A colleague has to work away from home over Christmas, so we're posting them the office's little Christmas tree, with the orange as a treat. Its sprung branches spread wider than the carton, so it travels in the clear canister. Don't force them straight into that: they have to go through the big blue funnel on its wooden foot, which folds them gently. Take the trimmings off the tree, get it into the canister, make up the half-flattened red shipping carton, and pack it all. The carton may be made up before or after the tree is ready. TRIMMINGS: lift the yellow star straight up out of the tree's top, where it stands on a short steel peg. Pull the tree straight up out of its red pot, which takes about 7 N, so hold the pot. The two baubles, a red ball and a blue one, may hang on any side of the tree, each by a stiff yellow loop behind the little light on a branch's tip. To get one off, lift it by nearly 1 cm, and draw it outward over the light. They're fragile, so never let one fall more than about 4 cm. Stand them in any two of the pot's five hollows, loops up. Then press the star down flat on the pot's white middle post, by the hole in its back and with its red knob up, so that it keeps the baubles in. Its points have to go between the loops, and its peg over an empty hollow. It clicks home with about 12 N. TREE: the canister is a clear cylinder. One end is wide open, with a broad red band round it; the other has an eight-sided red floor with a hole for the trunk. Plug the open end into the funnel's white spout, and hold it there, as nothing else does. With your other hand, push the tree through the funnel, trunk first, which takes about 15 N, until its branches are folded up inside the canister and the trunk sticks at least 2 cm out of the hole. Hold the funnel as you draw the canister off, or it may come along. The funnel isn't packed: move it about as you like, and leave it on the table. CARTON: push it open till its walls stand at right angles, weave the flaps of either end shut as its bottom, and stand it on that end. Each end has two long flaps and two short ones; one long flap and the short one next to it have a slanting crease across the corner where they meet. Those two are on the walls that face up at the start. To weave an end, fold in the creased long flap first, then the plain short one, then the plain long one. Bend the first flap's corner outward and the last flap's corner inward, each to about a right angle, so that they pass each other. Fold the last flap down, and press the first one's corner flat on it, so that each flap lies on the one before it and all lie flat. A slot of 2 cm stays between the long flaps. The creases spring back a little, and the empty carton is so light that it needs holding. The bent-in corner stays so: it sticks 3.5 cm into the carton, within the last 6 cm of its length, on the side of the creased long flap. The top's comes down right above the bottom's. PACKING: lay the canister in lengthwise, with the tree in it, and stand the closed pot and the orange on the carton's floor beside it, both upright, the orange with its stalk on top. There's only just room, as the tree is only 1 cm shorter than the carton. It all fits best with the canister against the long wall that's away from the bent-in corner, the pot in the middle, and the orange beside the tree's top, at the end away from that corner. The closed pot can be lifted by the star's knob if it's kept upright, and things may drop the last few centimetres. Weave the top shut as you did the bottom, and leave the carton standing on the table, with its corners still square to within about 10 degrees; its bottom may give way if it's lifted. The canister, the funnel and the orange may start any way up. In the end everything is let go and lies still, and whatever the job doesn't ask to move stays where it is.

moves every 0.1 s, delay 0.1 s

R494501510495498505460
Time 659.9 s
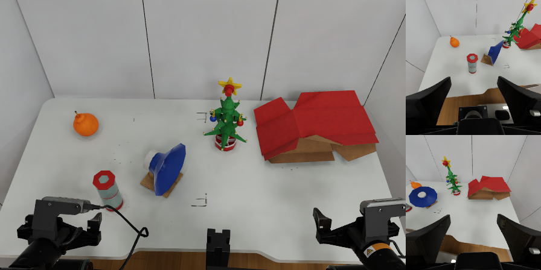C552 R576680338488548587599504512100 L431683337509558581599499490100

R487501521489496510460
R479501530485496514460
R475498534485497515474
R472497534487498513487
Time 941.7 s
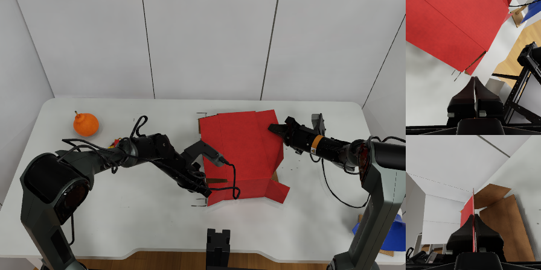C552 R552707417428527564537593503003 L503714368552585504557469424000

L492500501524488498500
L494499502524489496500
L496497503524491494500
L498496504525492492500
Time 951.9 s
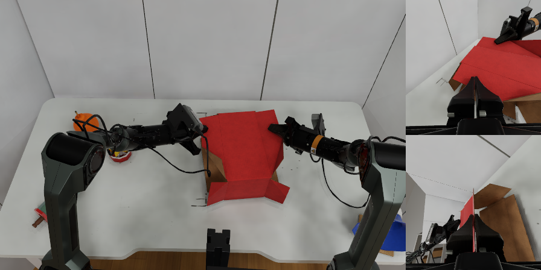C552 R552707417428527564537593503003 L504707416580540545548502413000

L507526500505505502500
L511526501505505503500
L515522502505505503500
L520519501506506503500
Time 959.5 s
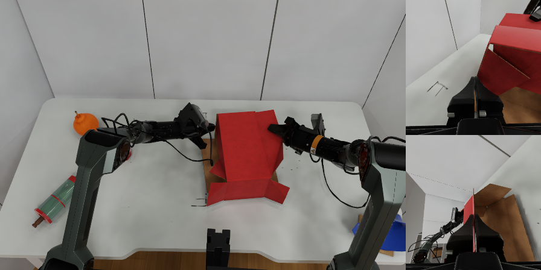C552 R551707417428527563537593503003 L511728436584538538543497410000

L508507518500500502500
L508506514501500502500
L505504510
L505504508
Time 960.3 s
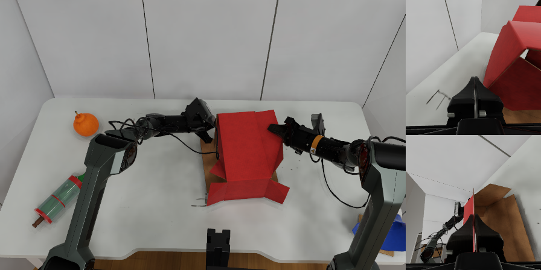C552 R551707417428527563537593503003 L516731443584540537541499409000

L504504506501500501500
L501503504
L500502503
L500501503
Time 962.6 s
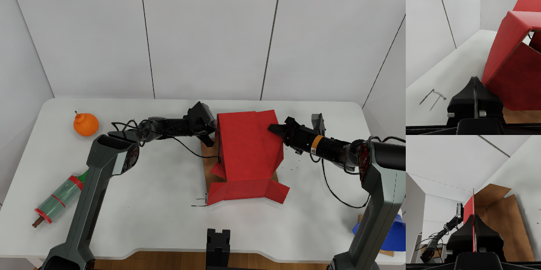C552 R551707417428527564537593503003 L517734441584541537540499409000

L502498488
L503498490
L505498491
L505496501
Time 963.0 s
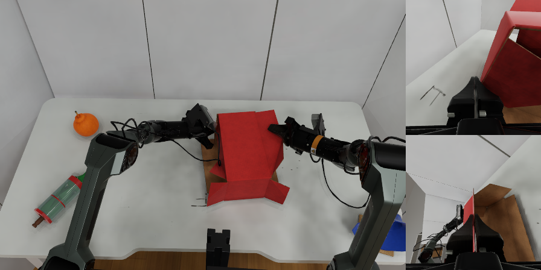C552 R551707417428527563537593503003 L515734440583541539542499409000

L504495510501501499500
L492494500500501500500
L477495487498501500500
L477498484
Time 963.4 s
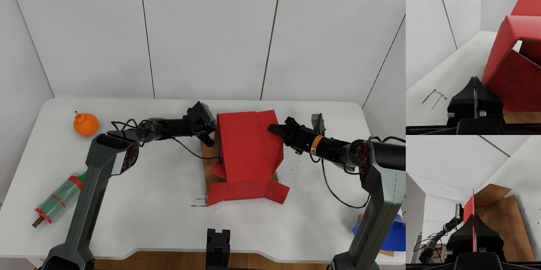C552 R551707417428527563537593503003 L516732441583540538542500409000

L476495478
L477494472499501499500
L483494474
L484494471
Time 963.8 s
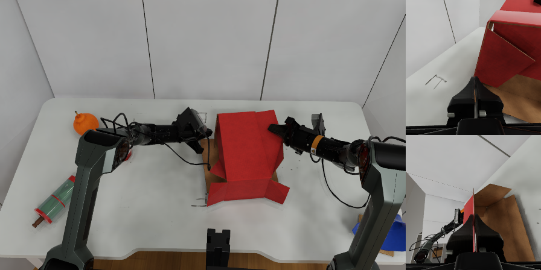C552 R551707417428527563537593503003 L507733433583543536541498409000

L483495467
L486496472502501498500
L487497471502501497500
L485498468502500497500
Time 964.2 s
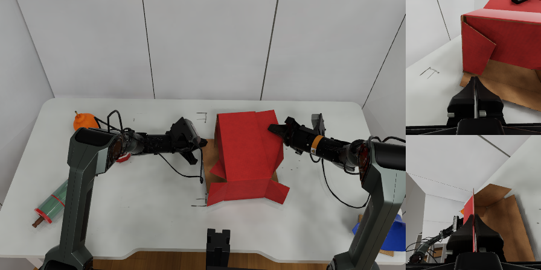C552 R551707417428527563537593503003 L504733423583543535540497408000

L487497472502500498500
L489500472503500498500
L490501473503500498500
L490502474
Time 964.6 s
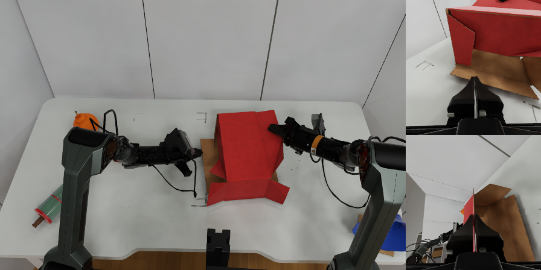C552 R551707417428527563537593503003 L499734413584542535540497408000

L493499483
L495501489
L496503491502499499500
L496505490
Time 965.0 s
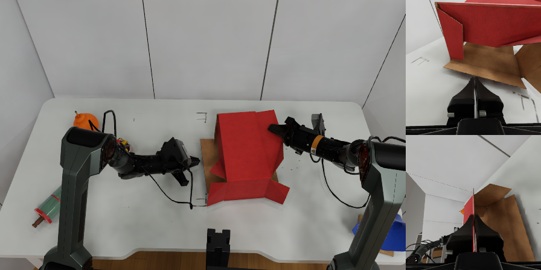C552 R551707417428527563537593503003 L497736407584542535539498408000

L496506491
L498507494
L499508496
L500507497
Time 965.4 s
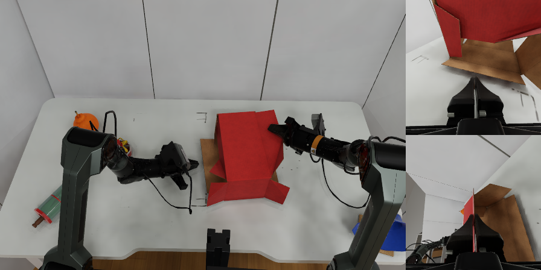C552 R551707417428527563537593503003 L497738405583542536540500408000

L500507498
L501507499
L502505499
L502502499
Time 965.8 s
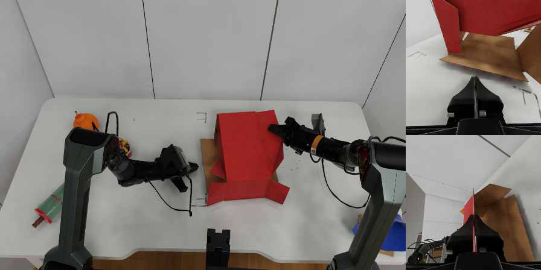C552 R551707417428527563537593503003 L496741405583543536541499409000

L502499500
L502497500
L502497500
L502497500
L502497500
L502497500
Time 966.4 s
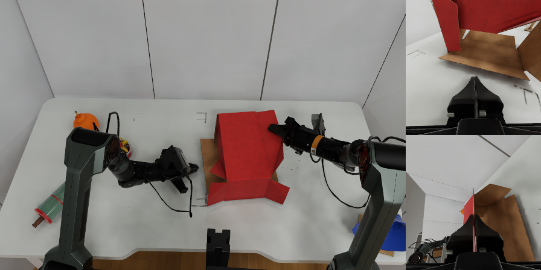C552 R551707417428527563537593503003 L496742405583542536541499409000

L502498500
hold
hold
hold
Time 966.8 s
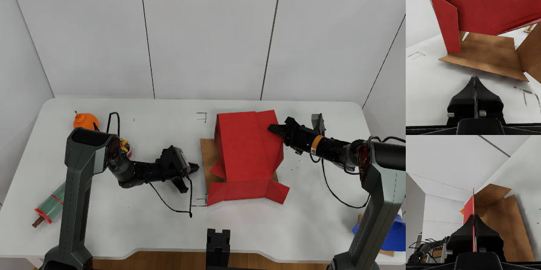C552 R551707417428527563537593503003 L497741405584541537541499409000

hold
L503500503
L507500506
L510501508
L511502509
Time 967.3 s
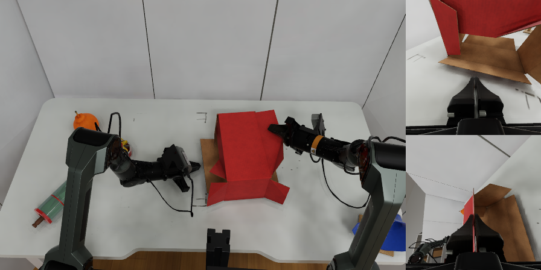C552 R551707417428527563537593503003 L499740406584540537540500408000

L510504509
L509505509
L510497506
L511489504
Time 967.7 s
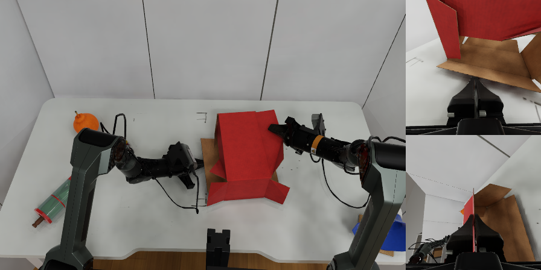C552 R552707417428527564537593503003 L502741408584540537539501408000

L512483502
L514478503
L517477503
L520478503
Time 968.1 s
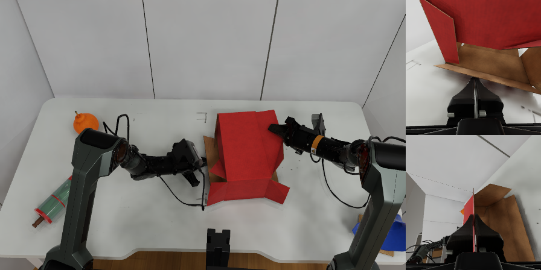C552 R552707417428527564537593503003 L506738409583542536540499408000

L523481504
L525484504
L526487504
R498501499 L528489502501502498500
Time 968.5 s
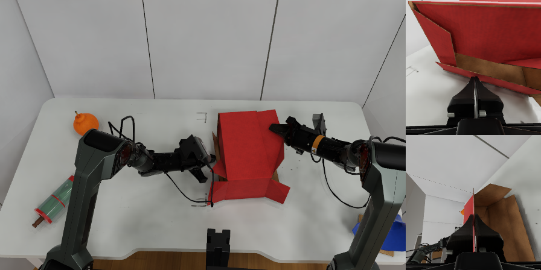C552 R552707418428527564537593502003 L511736410582543537541499409000

R497501499 L521491501501502498500
R497501499 L514492501
R495501498 L503491498
R495501497 L494491496501500498500
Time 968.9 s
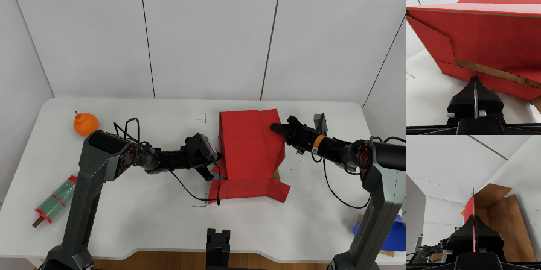C552 R553706418429527565537593502003 L515735411583543537541500409000

R495501497 L487491495
R495501498 L481492494502499498500
R497501498 L473489489499495499500
R499501499 L467485483496492499500
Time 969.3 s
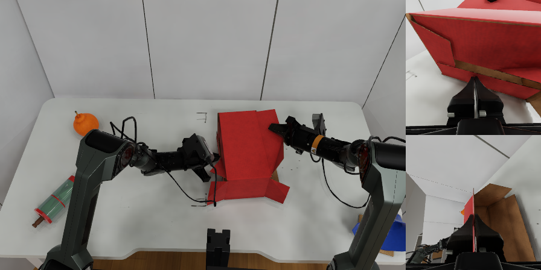C552 R552707418428527564537593503003 L512733409583541537541499409000

L472487486495492499500
L475486481495490499500
L475487475494488499500
L479489478495490499500
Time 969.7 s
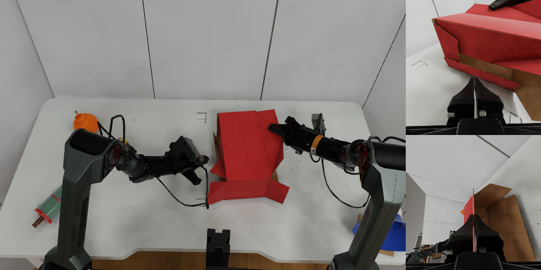C552 R552707417428527564537593503003 L503729404580543543550494413000

L482490473495490499500
L484490467495490499500
L487492471496492500500
L490493469497492500500
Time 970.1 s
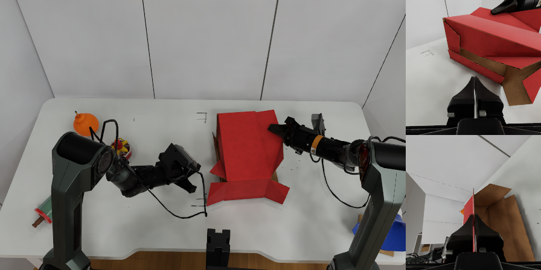C552 R551707417428527564537593503003 L498726394575545549559489420000

L491494465497492501500
L492495469498493501500
L494497467498494501500
L496498463499495502500
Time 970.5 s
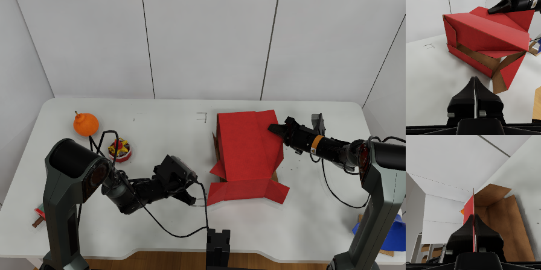C552 R551707417428527564537593503003 L496724385571547553565487425000

L497499468499496502500
L500501468500497503500
L504502465501498503500
L504502470501499503500
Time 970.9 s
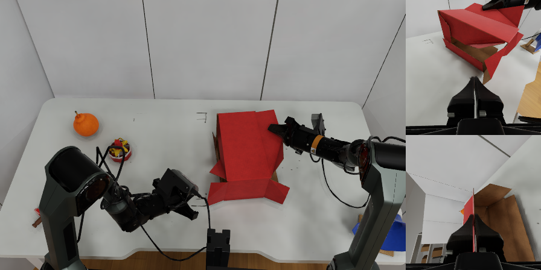C552 R551707417428527563537593503003 L496724375567549556568488428000

L508506473502498505500
L514510474503498506500
L512511478503498505500
L513514491503496504500
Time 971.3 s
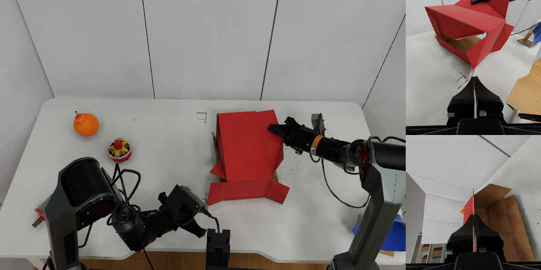C552 R551707417428527563537593503003 L500725364565550557569493428000

L515513500502495503500
L516512504502495502500
L513510503502496502500
L509509504501497501500
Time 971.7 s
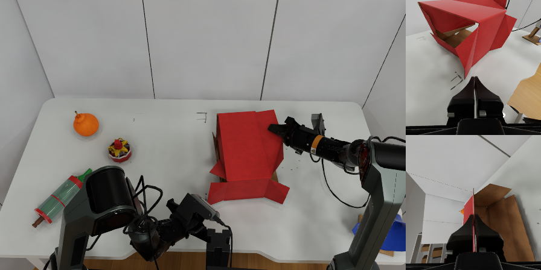C552 R551707417428527563537593503003 L506730362560551562573498431000

L507507505501497501500
L506506506
L505505506501498500500
L505505505
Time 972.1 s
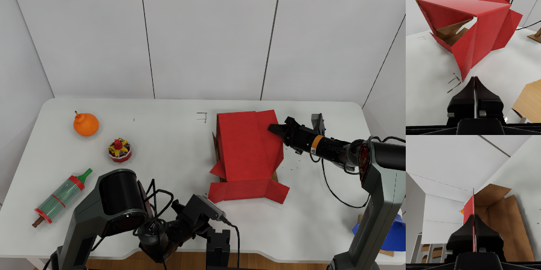C552 R551707417428527563537593503003 L509733364558550564575500433000

L505505506500498500500
L504504505
L502503503
L499503501
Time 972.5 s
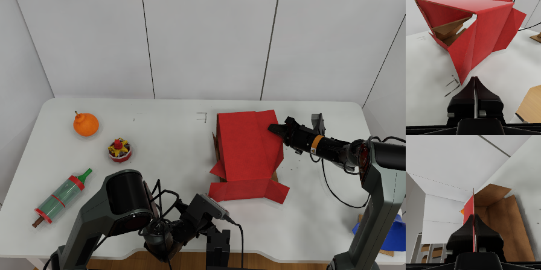C552 R551707417428527563537593503003 L511734365557550566576500435000

L498502501
L499502501
L499502501
L499502501
L498502501
L498502501
L498502500
L499502499
L499502500
L499502500
L498502500
L499502500
L499502500
L497501503
L495499507
L494498508
L494497508500500501500
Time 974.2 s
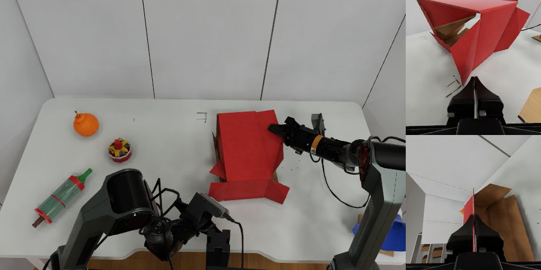C552 R551707417428527563537593503003 L510734367556550566577500436000

L493497509
L490497511
L491497514
L492498516
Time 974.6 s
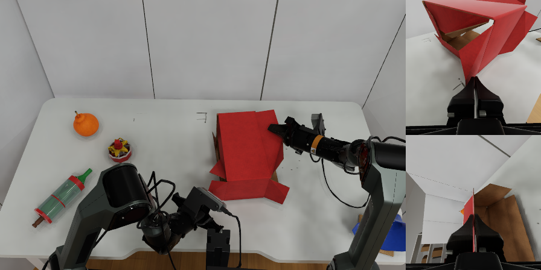C552 R551707417428527563537593503003 L508733371555549567577500436000

L496498517499504501500
L499497518499506500500
L505495518500508500500
L508494517500510500500
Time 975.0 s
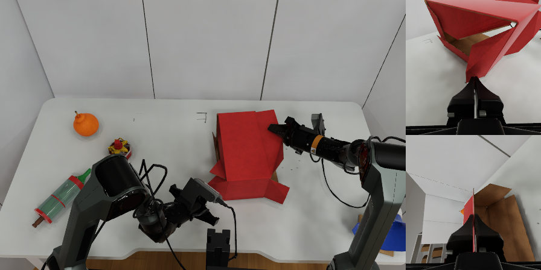C552 R551707417428527563537593503003 L506733377557550565575501434000

L512494516500511500500
L514494515500511499500
L516494513500511499500
L518496511500511499500
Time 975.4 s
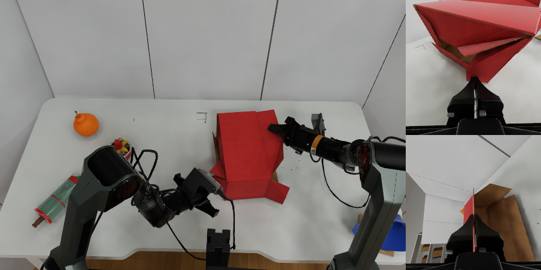C552 R551707417428527563537593503003 L509732382563550559568501427000

L520497508499512500500
R498501499 L521497506500512499500
R497501498 L516497503500508499500
R497501498 L510497500500505499500
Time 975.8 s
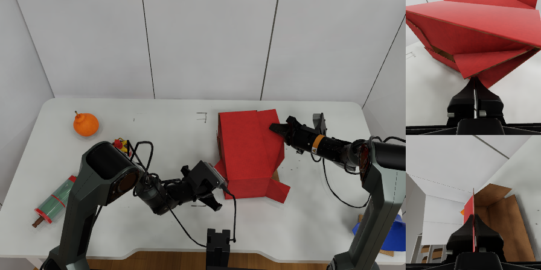C552 R552706418428527564537593503003 L515732386570550551558501419000

R497501498 L500498497500499499500
R497501498 L492498496500495499500
R497501498 L488497493500495500500
R498501499 L484497492500496500500
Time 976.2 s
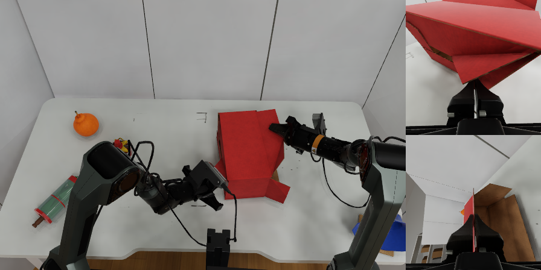C552 R552706418428527564537593503003 L514732386570550551560500420000

L475490490496497499500
L468483488492498497500
L474485490492499497500
L477481491490501497500
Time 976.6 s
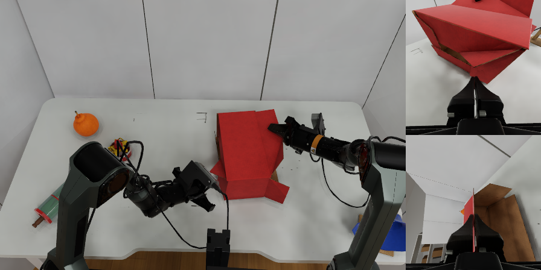C552 R551706417428527564537593503003 L507728384569550553563496422000

L477475491488502497500
L479466493488504498500
L483462496490505501500
L495463501496506507500
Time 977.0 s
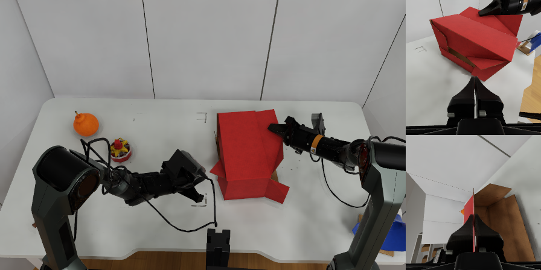C552 R551706417428527564537593503003 L501717383572552546560485422000

L504462507502507512500
L512476509504506514500
L514489507503504513500
L513499506503503512500
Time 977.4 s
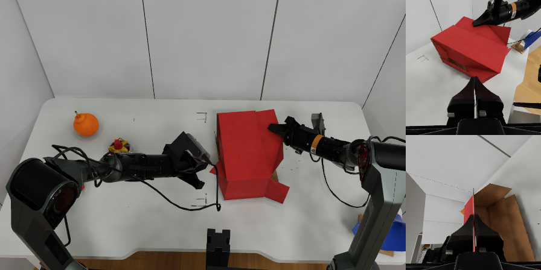C552 R551706417428527564537593503003 L504706385571558540555491417000

L510502506502501510500
L505504505501500507500
L503505504501499505500
L503506504501499504500
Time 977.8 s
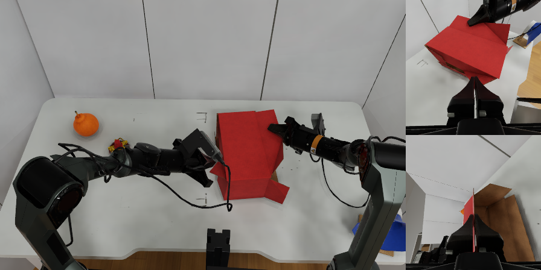C552 R551707417428527563537593503003 L508706386567563538552497414000

L503507505501499504500
L504507505501499504500
L504507505501499504500
L502505505501499503500
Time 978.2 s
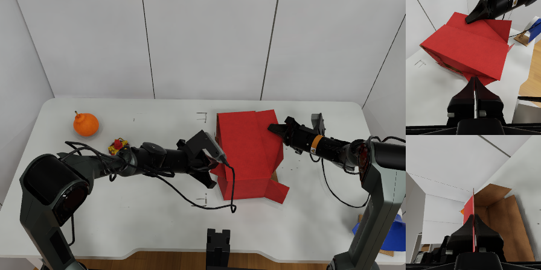C552 R551707417428527563537593503003 L511708386566565537550498414000

L500503504
L498501504
L497501504
L497501504
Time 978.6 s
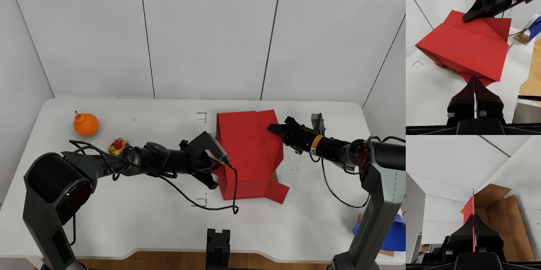C552 R551707417428527563537593503003 L512709386566566536550498413000

L497501504
L497501505
L497500504
L497500504
L497500504
L497500505
L497500504
L497500504
L497500504
L497500504
L497500504
L496505502
L494511499
L492513497
L490516494
L491516494
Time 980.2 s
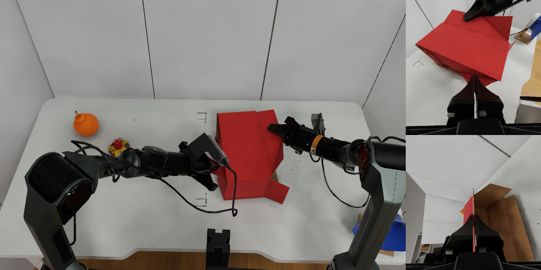C552 R551707417428527563537593503003 L511710385566565538550500413000

L493516493501499501500
L496516494502499499500
L499515493502500497500
L503514493503500495500
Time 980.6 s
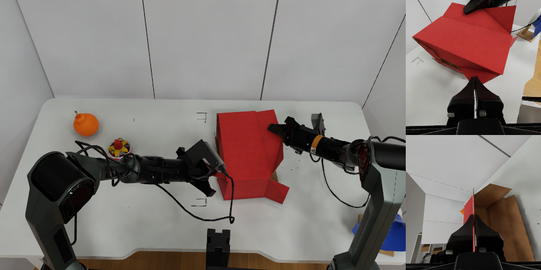C552 R551707417428527563537593503003 L510714384566564540551501414000

L504513493503500494500
L506512494504500494500
L507511494504500494500
L509510494505500493500
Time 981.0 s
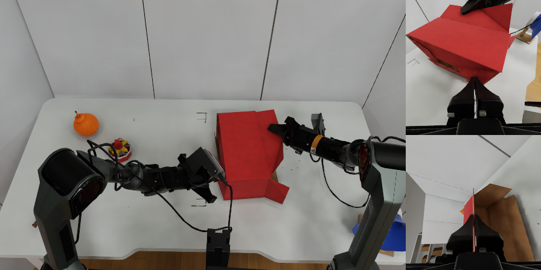C552 R551707417428527563537593503003 L512718383570558542551500414000

L509508494505500492500
L511507495505500491500
L513507494505501491500
R497500499 L510507492504502495500
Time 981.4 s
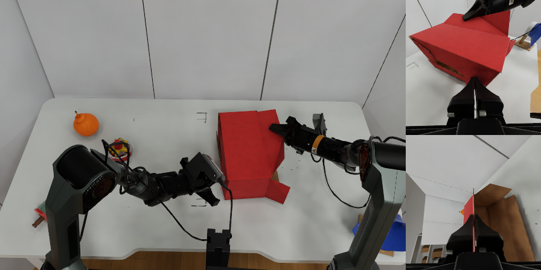C552 R552707418428527564537593503003 L514719383574549546553500415000

R497500499 L506505492502503498500
R497500499 L504503492501503500500
R497500499 L504502492
R497500499 L496500491498503503500
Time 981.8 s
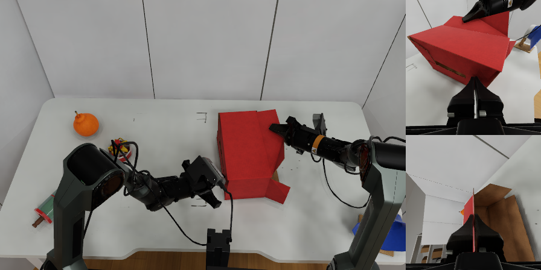C552 R552707418428527564537593503003 L515721383576544548554500416000

R497500499 L488498490496503507500
R498500499 L478502500496504507500
L470507512496504505500
R503500501 L473509514496503503500
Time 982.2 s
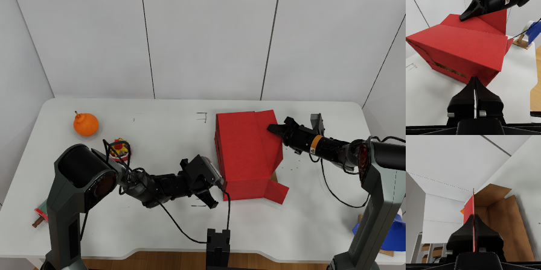C552 R551707417427527563537593503003 L512720383575548545551501414000

R503500501 L473510517497505502500
R503500501 L473510520498508501500
R503500501 L477508517499508501500
R504500501 L480507515499508501500
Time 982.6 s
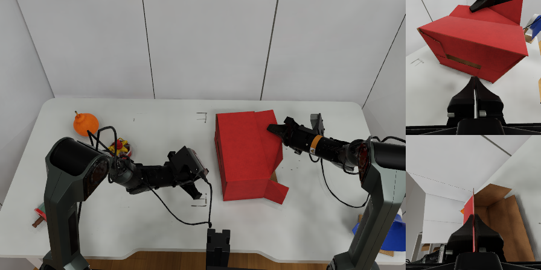C552 R551707417427527563537593503003 L502723390576551540547500412000

R503500501 L482506513499508501500
R503500501 L483505512500507501500
R503500501 L485505510500506501500
R503500501 L490503506499505500500
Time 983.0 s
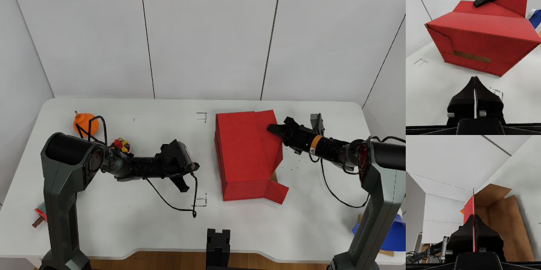C552 R551707417427527563537593503003 L497725395579551535540500408000

R503500501 L492503505499504500500
R503500501 L493502504499503501500
R503500501 L492503504
L492503505
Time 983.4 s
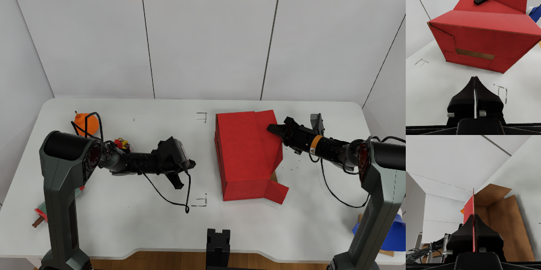C552 R551707417427527563537593503003 L494726397580552531535501407000

L492503505498501501500
L492503505
L494502503
L496502501
